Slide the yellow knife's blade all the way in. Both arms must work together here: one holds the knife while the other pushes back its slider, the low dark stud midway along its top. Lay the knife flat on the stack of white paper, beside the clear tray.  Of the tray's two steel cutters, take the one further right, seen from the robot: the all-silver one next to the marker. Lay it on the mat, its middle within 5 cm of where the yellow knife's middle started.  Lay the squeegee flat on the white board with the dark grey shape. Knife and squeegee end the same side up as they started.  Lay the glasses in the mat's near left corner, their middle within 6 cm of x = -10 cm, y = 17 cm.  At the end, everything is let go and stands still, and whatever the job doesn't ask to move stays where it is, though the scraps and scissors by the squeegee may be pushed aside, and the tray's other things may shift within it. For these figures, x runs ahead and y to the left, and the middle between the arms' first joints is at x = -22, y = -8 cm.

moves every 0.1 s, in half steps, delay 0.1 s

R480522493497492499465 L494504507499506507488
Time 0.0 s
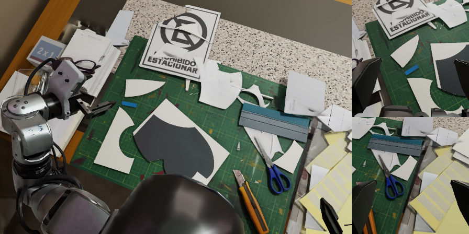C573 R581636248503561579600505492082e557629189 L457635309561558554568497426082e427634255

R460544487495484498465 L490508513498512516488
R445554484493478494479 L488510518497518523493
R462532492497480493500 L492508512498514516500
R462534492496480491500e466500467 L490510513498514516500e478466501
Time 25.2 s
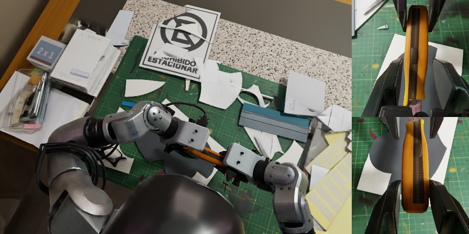C573 R524664272435570530543500590028e558634213 L513658277564570470458500409022e443631276

L493504509502500499487
L495504509
L495504509
L493504509
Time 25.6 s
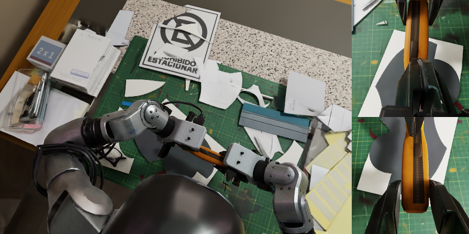C573 R524664272435570530543500590028e558634213 L512659278564570469458499409000e441631276

L494504511
L497502508
L501500506
L500500504
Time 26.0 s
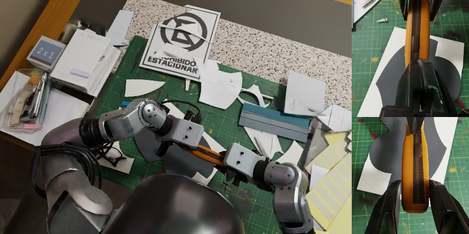C573 R524664272435570530543500590028e558634213 L511659278564570469458499409000e440630275

L500500504
L500500504
hold
L503504501
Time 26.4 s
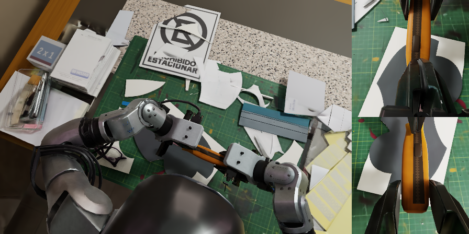C573 R524664272435570530543500590028e558634213 L511659279565570469458500409000e440630275

L504508498
L503510497
L505510496
L507512495
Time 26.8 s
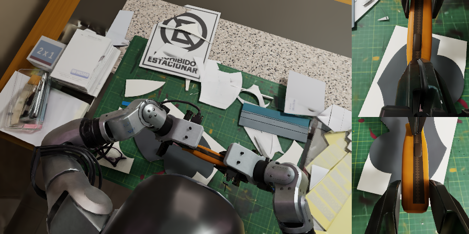C573 R524664272435570530543500590028e558634213 L511660279564570470458500409000e440631275

L507510495
L507510495
L504512494
L504512494
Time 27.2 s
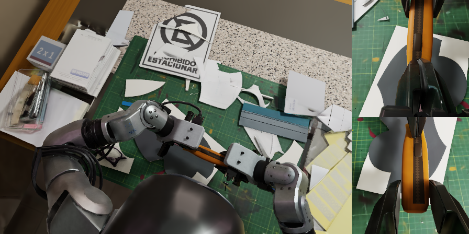C573 R525664272435570530543501590028e559634213 L512662279565570470458501409000e441631275

R496498502 L500500500
R496498502 L500500500500500500500
R496498502
hold
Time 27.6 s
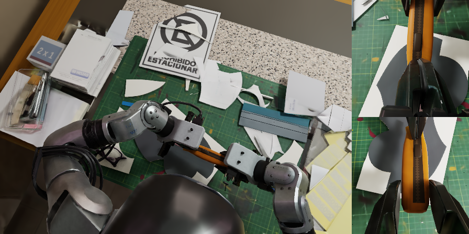C573 R525664272435570530543501590028e558634213 L512662279565570470458501409000e441632275

hold
L506502493
L512504488
L517504484
L519502483
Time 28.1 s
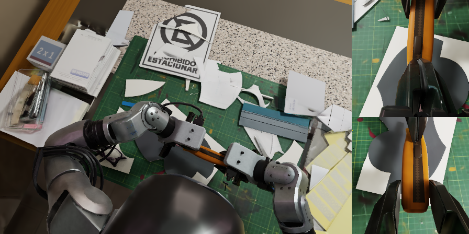C573 R524664273435570530543500590028e558634213 L513662278565570471458501409000e441632275

L520500485
L523496482
R496496500 L529494477
R496498500 L529492477
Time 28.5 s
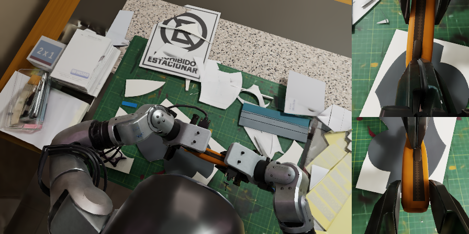C573 R525664272436570530544501590028e559634213 L515663277564571472459501409000e444633276

R496496500 L524494481
R494496501 L519496483
R494496501 L519498483
R494496501 L521496482
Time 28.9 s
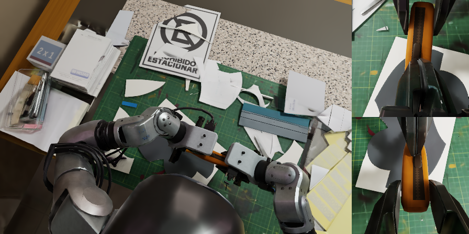C573 R525664272436571530544501590028e559634213 L518662276564571472459501409000e447634276

R491496499 L518496481
R491494499 L518496481
R491494499 L518496481
R489494500 L518496481498506496500
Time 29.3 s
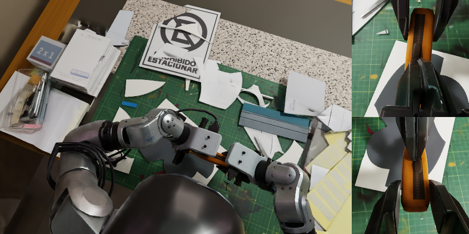C573 R526665272437571530545501589028e559634213 L520662275564572473460501408000e449635277

R487492501503496503490 L516494482498506496500
R486492502503496503490 L516494482498506494500
R486492502504496505490 L514494483498506494500
R486492502506494504490 L514492483498506494500
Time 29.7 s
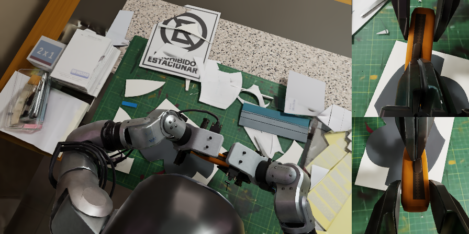C573 R526665272438572530545502589028e559634213 L521662275563573473460501408000e450635277

R486490502506494504490 L513492484498506494500
R486490502506494504490 L513492484498506494500
R486492502504494505490 L513492484499506494500
R486492502504494505490 L513492484499506494500
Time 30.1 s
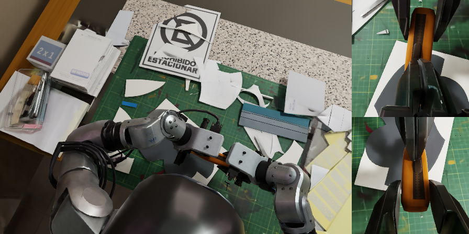C573 R526665272438572531545501589028e559634213 L521662275563573473461501408000e450635277

R486492502504494505490 L513492484499506494500
R485490500504496505490 L514492483498508494500
R485490500504496505490 L514492481498508494500
R485490500504496505490 L502484488498508494500
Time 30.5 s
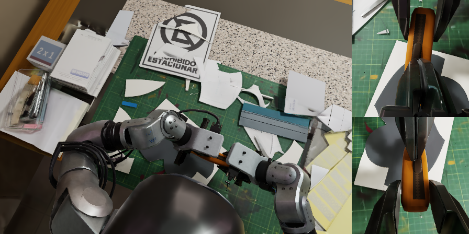C573 R526665272438572531545501589028e559634213 L521662275563573474461501408000e450635277

R486490502504494505490 L491476493497506493500
R486492502503494503490 L487470495497506493500
R493496499506498513490 L488476497498506494540
R499502498508500518490 L488484498498504496540
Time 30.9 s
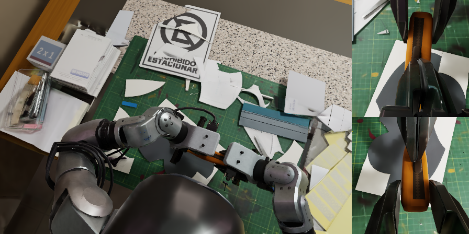C573 R524663273434569531542500591028e558635213 L519659275564571472459501409006e448634277

R509504501509504522490 L487490501499502498536
R512504502506504515490 L493492499499502498516
R511504500506504513490 L493492499499502498505
R509506501504504514490 L490494498
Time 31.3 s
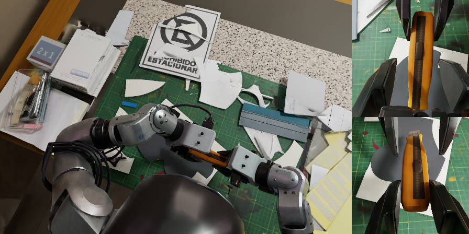C573 R523663273426558534542499591028e557637210 L516658277565571473459502409046e446633277

R508506499505504517490e501500487 L490496498
R510506498505504517490e502498488 L491494499
R510508498504502514490 L493494499
R505508496501502506490 L497496497
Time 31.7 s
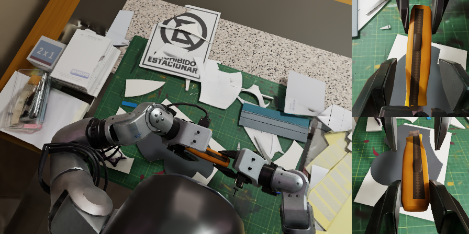C573 R523662273421549537542499591028e556637209 L514658277565571473459502409046e444632277

R505508496 L500498496
R507508495 L502498495
R507508497 L502498495
R507510497 L500498496
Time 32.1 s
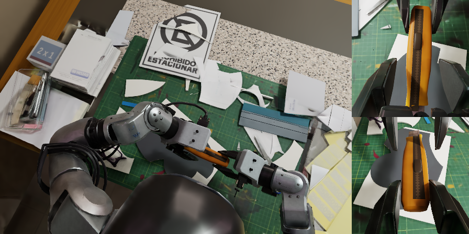C573 R523662273420546538542498591028e556637208 L514657277565571473459502409046e444632276

R506508498 L500498496
R504506498
R502504499
R502504499
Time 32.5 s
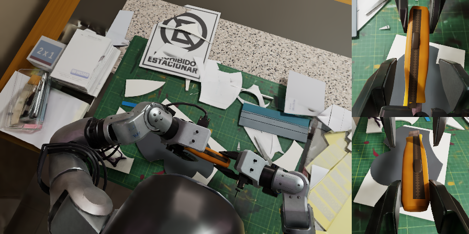C573 R523663273420547538543499590028e556637208 L514657277565571472458502409046e444632276

hold
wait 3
L502512499496502495500
L502520499492504492500
L502526504492502491500
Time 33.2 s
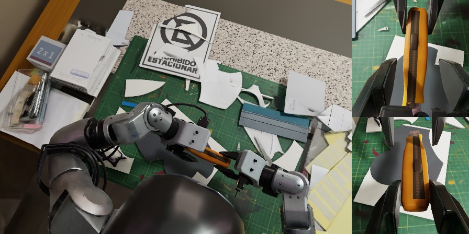C573 R524663273421547538543500590028e556637208 L514658276566569469457500410046e443632276

L502520506497502493500
L502516504498502494500
L501516502498502494500
L500518500496500495500
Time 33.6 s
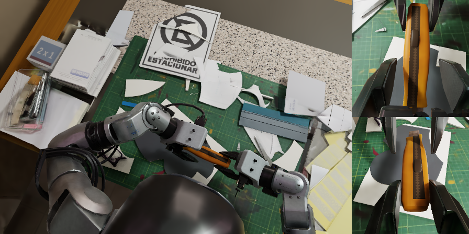C573 R524663273421547538543500590028e556637208 L515661277569564466456499410046e442634273

L501518502496500495500
L501512502
L501512502
L500512500499502498500
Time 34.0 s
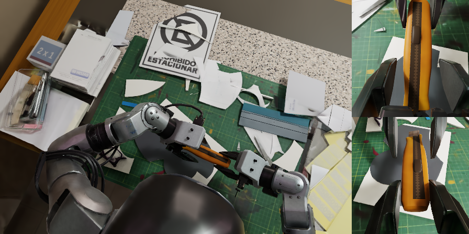C573 R524663273421547538543500590028e556637208 L515663277570562464456498410046e442635272

L499512498498502501460
L497508499500500500460
L497506499501500502468
L497506499500500500470
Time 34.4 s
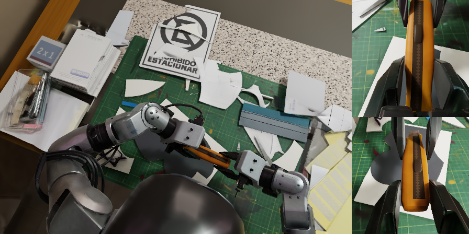C573 R524664273420547538543500590028e556637208 L515663277571561464456498410030e442635272

L497506499501500502470
L497504499501500502470
L497504499
L497504499
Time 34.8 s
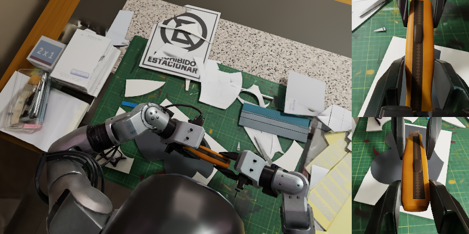C573 R524664273421548538543500590028e556637208 L515664277571561464456498410030e442635272

L497504499
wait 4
R500498500500500500523
R500498500500500500523
R500498500500500500518
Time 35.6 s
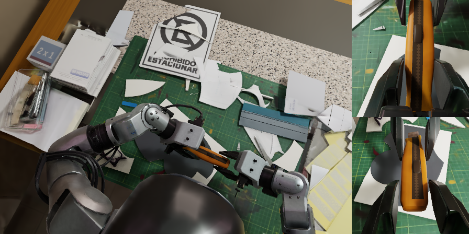C573 R524663273421547538543500590039e556637208 L514665276570562464456498410030e442636272

L506492504
L506492504
L504492505
L503494503
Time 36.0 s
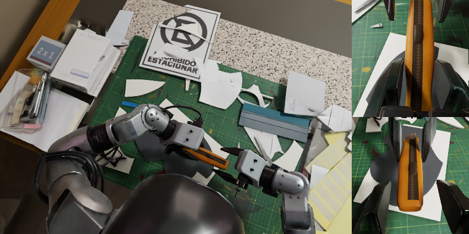C573 R524663273421547538543500590049e556637208 L514665276569562464456497410030e441636272

L503496503
hold
R518488492
R538476486
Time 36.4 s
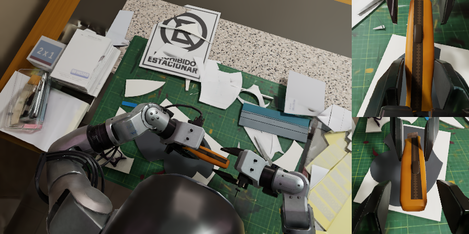C573 R524663273421548538543500590049e556637208 L515664277570562464456498410030e441635272

R548470490501500497500 L488498514498486501490
R547474497502502495500 L477494527498470501490
R542488517504504483460 L469490535499460503490
R540500533504506474460e523474523 L470486537499458503490
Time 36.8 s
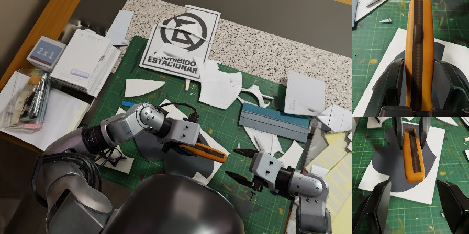C573 R532659272423550538543498590042e560633208 L512664280573562472466497406030e439635270

R537516550503506462465e518476538 L469486539500456504490
R533530556499508457484 L467488540500456504490
R530536561500510454500 L467488540500456504490
R535536561502510454500 L466490538500458504490
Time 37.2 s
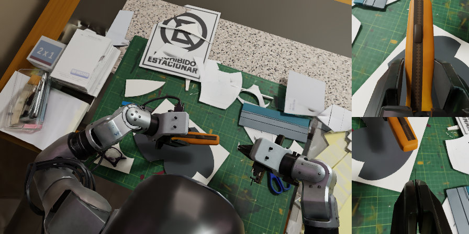C573 R538660281436565542543485589000e562630214 L507662287577564492492497400030e435635266

R535536561501510452500 L466490538500458504490
R538536562501510452500 L466490537500456504490
R538536562501510452500 L464490537500456504490
R539536561503510451500 L463492535500456504490
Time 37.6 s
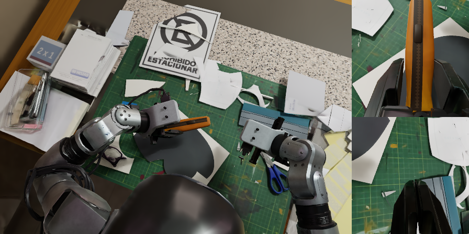C573 R542664292458578546541471586000e561628224 L501660294575565513519498402030e434637263

R541534561503510451500 L459496535498458505490
R543530560502510449500 L455498532498458505490
R544528562504510448500 L447500529498458505490
R544530562504510448500 L440500523498458505490
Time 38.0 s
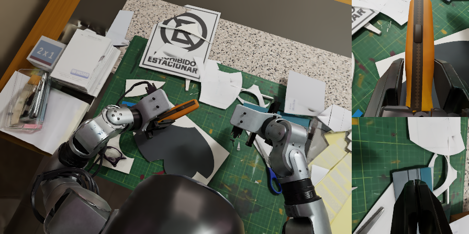C573 R547669304483585549535458584000e557626234 L494658301568566532544498410030e436640260

R546528563504508448500 L432502518498460505490
R548526562503508446500 L426502514498462505490
R540518537501506462500 L419504509498464505490e473496463
R529510512499504478500 L415504506499464503490e467490458
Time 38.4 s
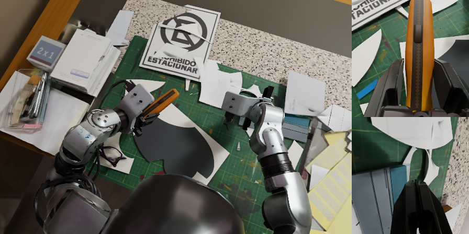C573 R552673315508585552526448581000e548624245 L482658305556568547565499424030e437643256

R520502500501502491500 L442502501498478501490
R508496503501498493500 L443498505502480499490
R506496504 L435504500500478500490
R505496502 L431506497499478503490
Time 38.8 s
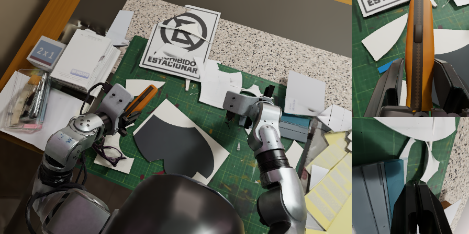C573 R554674315513585552524447581000e546623246 L470659305548569555576499435030e432641249

R503496503 L430502499501480502490e463470450
R500496504 L422504496501480502490e461464445
R500496504 L421506493499480498490
L422502496503478497490
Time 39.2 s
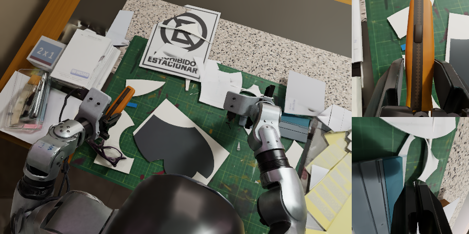C573 R555674316515584552523446581000e546623246 L457660304539570560584499446030e426636240

L416504492502478499490
L407506492502478504490
L432504494502486504490
L434506493502486504490
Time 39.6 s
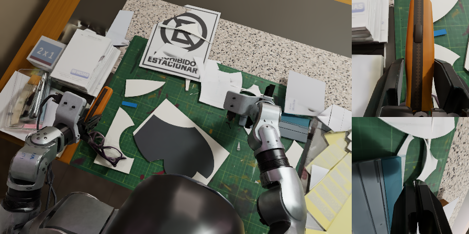C573 R555674316515584552522446581000e546623246 L444661303533568565590498456030e424633232

L426510490499484503490
L409514487497480503490
L408518487497480503490
L407522486498478505490
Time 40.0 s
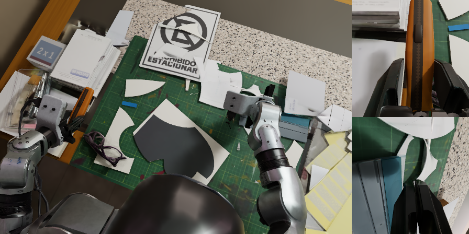C573 R555674316515584552522446581000e546623246 L432662302528568568594497465030e424631228

L429520487498484505490
L440526487498488505490
L444534487497490503490
L455546487495492504490
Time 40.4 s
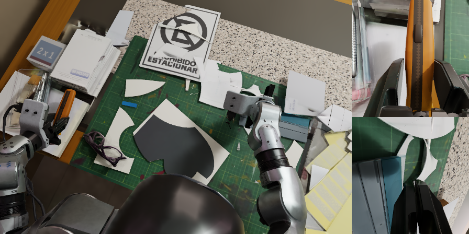C573 R555674316515584552522446581000e546623246 L421665301521567571596498474030e424631226

L469550489495496504490
L483544490
L486538488
L491526489
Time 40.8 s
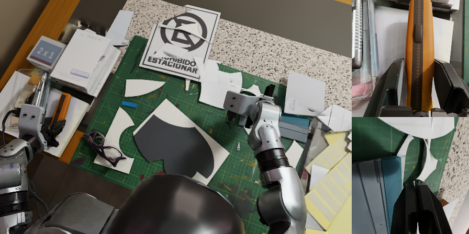C573 R555674316515584552522446581000e546623246 L417672301519567572597498477030e425633227

L492520491
L493512490497500503514
L493510490497500503513
L493506488495500504511
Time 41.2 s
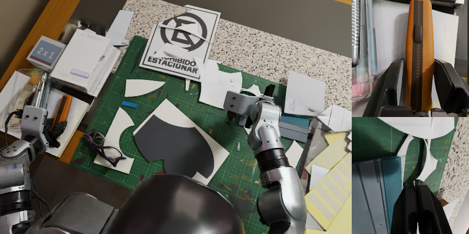C573 R555674316515584552522446581000e546623246 L417674302518567572597498477036e426634227

L493508488495500504500
L493508488494500502500
L493508488494500502500
L493506490
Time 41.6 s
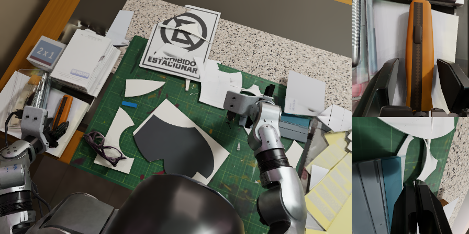C573 R555674316515584552522446581000e546623246 L416674301518567572597498477042e426634227

L495502493
L498484496
L498466496
L493454503498498501500
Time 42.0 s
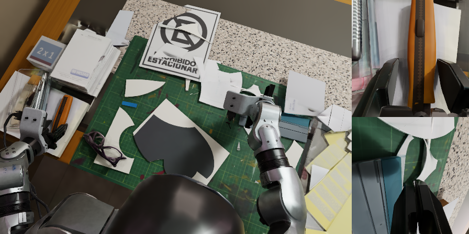C573 R555674316515584552522446581000e546623246 L415674300517569570597499477042e425632227

L491452510497496499500
L474466515487488501476
L460478519480480500476
L450490519476478499487
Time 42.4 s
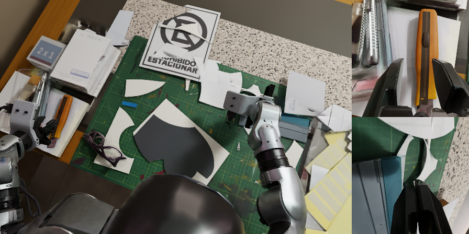C573 R555674316515584552522446581000e546623246 L412667302514573567598501479026e422629230

L451500512478478499500
L458504509482482499500
L466506508488486498500
L475506507493490499500
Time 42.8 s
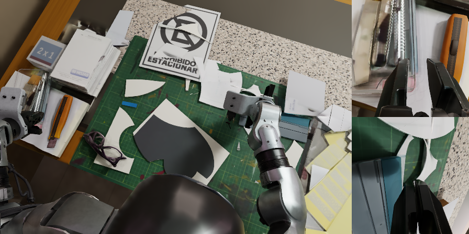C573 R555674316515584552522446581000e546623246 L404667305506581558600500490019e419625238

L478506505495494498500
L485504506
L485502506
L487502506
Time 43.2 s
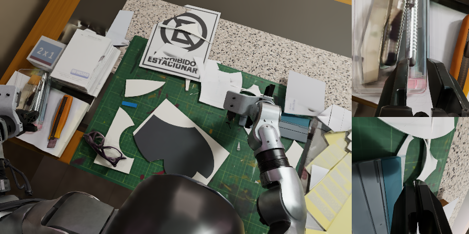C573 R555674316515584552522446581000e546623246 L401668305505583555600499494019e418624242

L486500508
L487500510
L489500509
L494498507
